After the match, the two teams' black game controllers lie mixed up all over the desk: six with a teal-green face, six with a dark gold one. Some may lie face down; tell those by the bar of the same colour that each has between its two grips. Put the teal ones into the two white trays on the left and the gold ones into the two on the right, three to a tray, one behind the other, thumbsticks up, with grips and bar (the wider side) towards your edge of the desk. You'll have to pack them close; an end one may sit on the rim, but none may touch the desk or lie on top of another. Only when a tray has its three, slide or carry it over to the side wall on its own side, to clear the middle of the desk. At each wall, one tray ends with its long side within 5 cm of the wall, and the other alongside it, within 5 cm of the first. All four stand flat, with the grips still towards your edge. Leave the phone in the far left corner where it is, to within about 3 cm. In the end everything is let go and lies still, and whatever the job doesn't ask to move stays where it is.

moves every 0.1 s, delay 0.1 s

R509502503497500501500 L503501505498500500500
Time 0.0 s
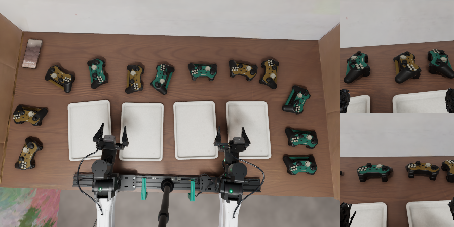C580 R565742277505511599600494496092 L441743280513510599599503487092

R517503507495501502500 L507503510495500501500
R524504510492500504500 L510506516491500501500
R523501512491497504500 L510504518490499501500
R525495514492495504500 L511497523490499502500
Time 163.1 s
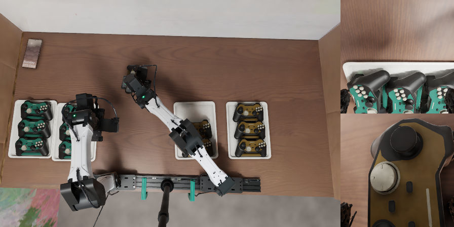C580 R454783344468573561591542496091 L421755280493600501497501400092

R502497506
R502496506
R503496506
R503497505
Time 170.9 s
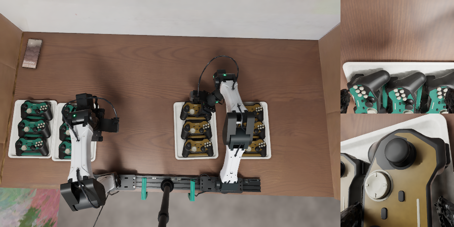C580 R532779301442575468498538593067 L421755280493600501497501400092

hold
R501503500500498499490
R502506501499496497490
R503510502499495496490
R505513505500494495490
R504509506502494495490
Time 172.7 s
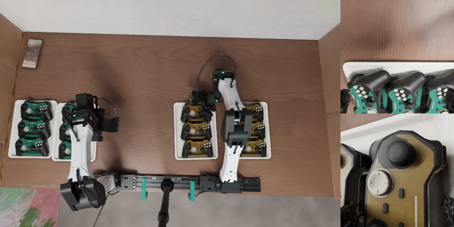C580 R533779301447576462493540591080 L421755280493600501497501400092

R503442506517501500500
R491452494516501494512
R481466482513501490511
R473481471509502486506
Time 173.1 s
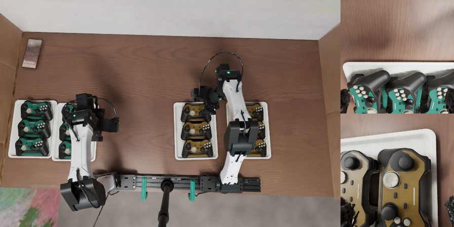C580 R531763303451584478492521597091 L421755280493600501497501400092

R471490467506503484500
R474495467505505483500
R476496469506507482500
R477498469507508482500
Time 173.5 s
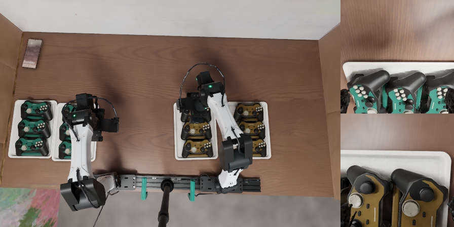C580 R518762293466592483489514598091 L421755280493600501497501400092

R478499470508508482500
R480501471509509482500
R481503473509509482500
R483507476509509483500
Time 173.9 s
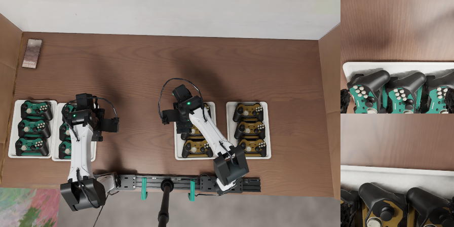C580 R508764285481598490490508599091 L421755280493600501497501400092

R485510479509509485500
R493516486508509488500
R499522491506509491500
R505527495503508493500
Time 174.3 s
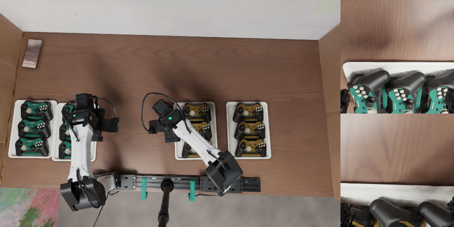C580 R499768278494600500492500600091 L421755280493600501497501400092

R509530496501507494500
R510530496499505495500
R509528495499504496500
R508525495499504497500
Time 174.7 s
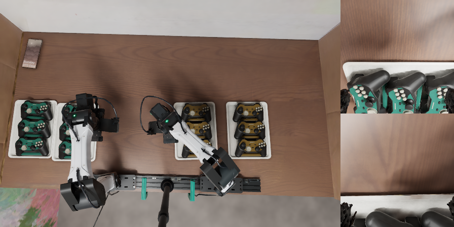C580 R499776279497600502494498600091 L421755280493600501497501400092

R508523494499504498500
R508521494498504498500
R508520494498503498500
R507520494498503498500
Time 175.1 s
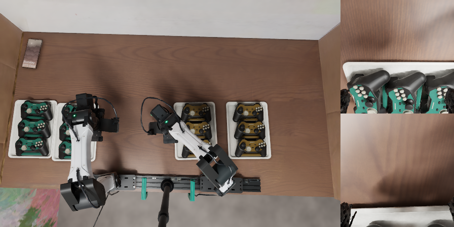C580 R499781279497600502495498600091 L421755280493600501497501400092

R507518494498503498500
R508514494498503498500
R508512494499503498500
R507512495499503498500
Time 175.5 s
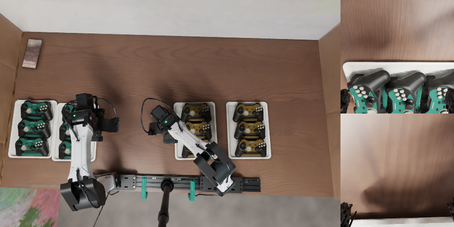C580 R499785279497600502495498600091 L421755280493600501497501400092

R507511495499503498500
R508512494498503498500
R508513494498503498500
R508511494498503498500
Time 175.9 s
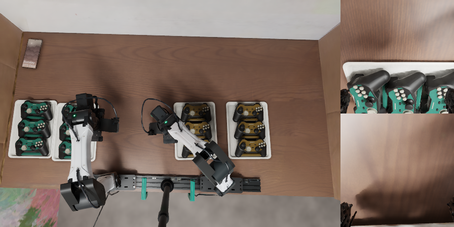C580 R499787279497600502495498600091 L421755280493600501497501400092

R508509494498503498500
R507506494499503498500
R507506495499503498500
R507506495499503498500
R507506495499503498500
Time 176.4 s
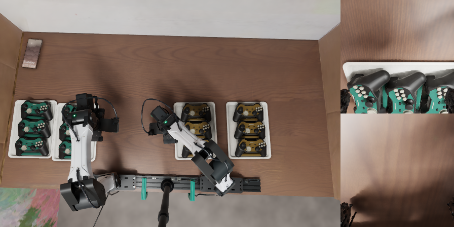C580 R500788278498600501495498600091 L421755280493600501497501400092

R506504496499503499500
R504503497
R504503497
R507500497
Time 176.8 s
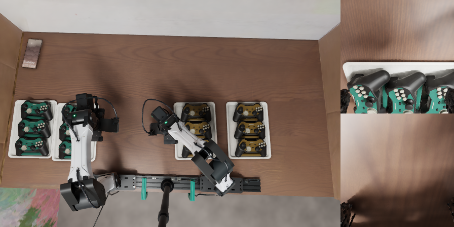C580 R500788278498600501496499600091 L421755280493600501497501400092

R511498497
R516498497499501498500
R519499496
R524499498500501497500
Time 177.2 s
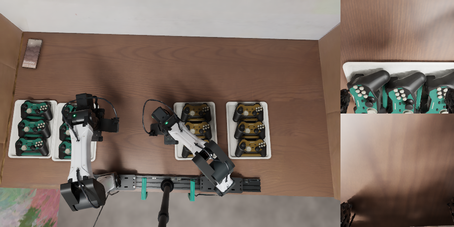C580 R502788277499600501497499600091 L421755280493600501497501400092

R528498499500501496500
R531498500501500495500
R533498502501499495500
R534497503502499494500
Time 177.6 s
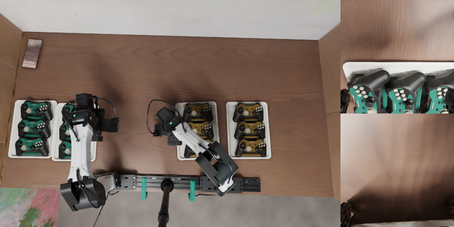C580 R507789276500600500499500600091 L421755280493600501497501400092

R535497503502499493500
R534497503502499494500
R535497503502499495500
R538497503502499496500
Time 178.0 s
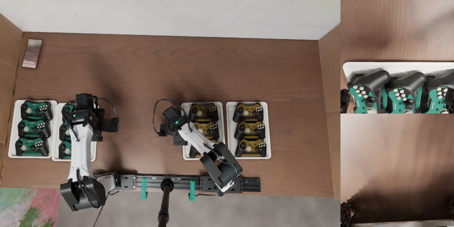C580 R515789276502600499500501600091 L421755280493600501497501400092

R539497503502499496500
R541497503502498496500
R542497503502498495500
R544497503502498495500
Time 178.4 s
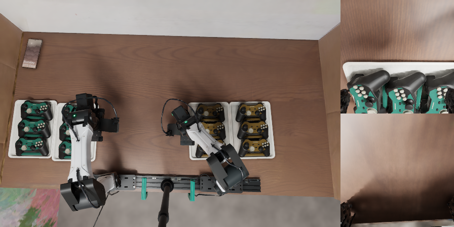C580 R522788276502600500501500600091 L421755280493600501497501400092

R544497503502498495500
R544496502502498495500
R544496502502498495500
R543496502502498495500
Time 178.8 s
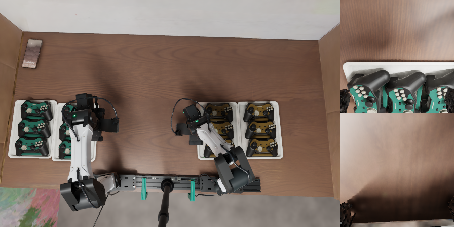C580 R534788276502600499502501600091 L421755280493600501497501400092

R543496501502498495500
R542496501502498495500
R542496501502498495500
R542496501502498495500
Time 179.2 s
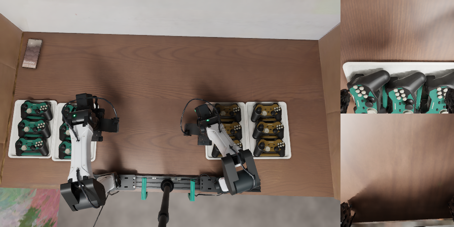C580 R544788276502600499503501600091 L421755280493600501497501400092

R542496501502498495500
R542496501502498495500
R542496501502498495500
R542496500502498495500
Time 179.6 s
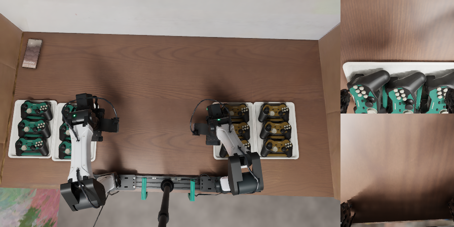C580 R553788276502600499504501600091 L421755280493600501497501400092

R542495500501497495500
R542495500501497495500
R542496500501497494500
R541496499501497494500
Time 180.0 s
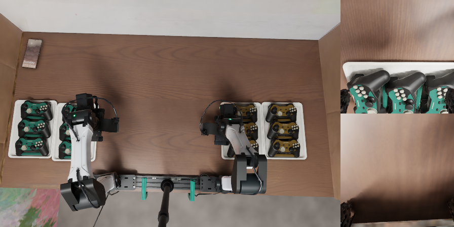C580 R564788276501600500505500600091 L421755280493600501497501400092

R541496499501497494500
R542496500501497494500
R543496500501497494500
R543495501501497494500
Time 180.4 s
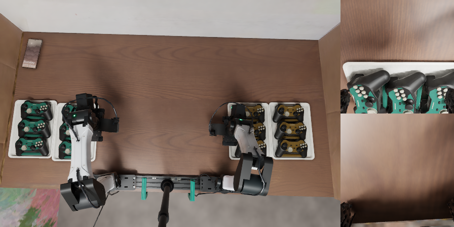C580 R574788275502600500505500600091 L421755280493600501497501400092

R543495503501497494500
R542495504501497494500
R542495505501497494500
R538495505501497494500
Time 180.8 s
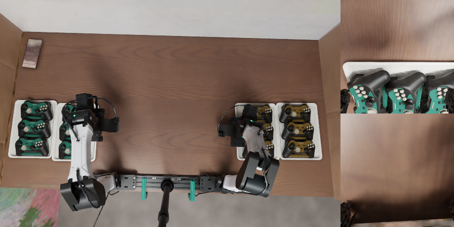C580 R582788274501600500504500600091 L421755280493600501497501400092

R535495505500497494500
R527495505500497494500
R521495505501497494500
R514495504501498494500
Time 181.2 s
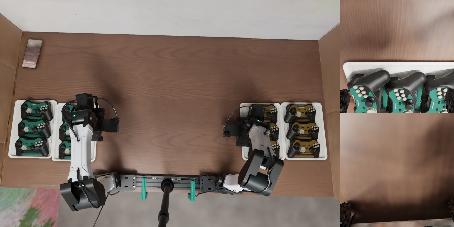C580 R587788274501600500504500600091 L421755280493600501497501400092

R509494505501498494500
R504491504501498494500
R499488504501498494500
R498479504501499495500
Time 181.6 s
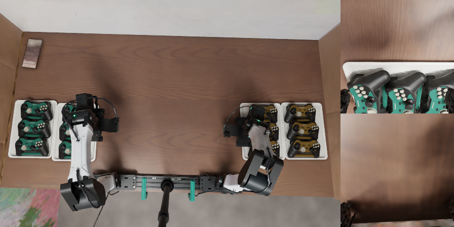C580 R587788274504600499502501600091 L421755280493600501497501400092

R497470505502500496500
R497458508505501497500
R497451513507501497500
R496448514507501497500
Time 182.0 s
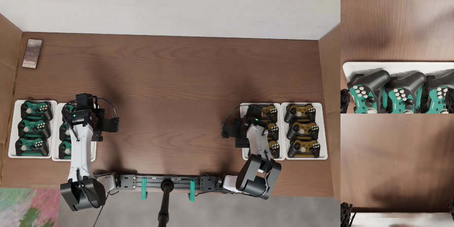C580 R584780272504600495501505600091 L421755280493600501497501400092

R495449514507501497500
R496450512507501498500
R496449511507501498500
R497453510507501498500
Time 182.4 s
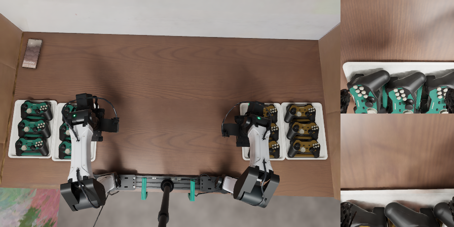C580 R581767272505600495502505600091 L421755280493600501497501400092

R496456510507501498500
R496467509506501498500
R496474508506501498500
R498481506505501498500
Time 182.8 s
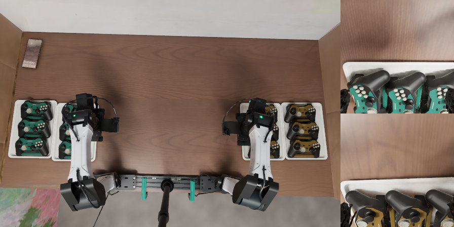C580 R580760274505600497502503600091 L421755280493600501497501400092

R500484505505501498500
R501485506506500498500
R502485506506500499500
R502485505505500499500
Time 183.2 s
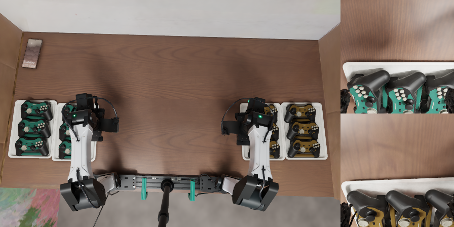C580 R579759274506600497502503600091 L421755280493600501497501400092

R501485505505500499500
R501488504504500499500
R501493503
R501497501
